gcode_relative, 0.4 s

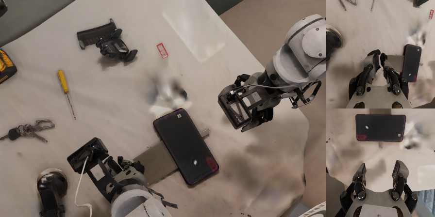R 326 -131 64, 4 56 -83, 100 -8 0, 78. L 373 137 64, 62 -11 -78, 5 -98 18, 0. Camera 211 134 955, 23 -15 -96, -56 -83 0

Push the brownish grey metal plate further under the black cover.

T1 G91 G1 X-0.2 Y-19.2 Z4.4 A-0.1 B0.0 C-0.1 S79.0
T2 G91 G1 X1.0 Y6.9 Z10.9
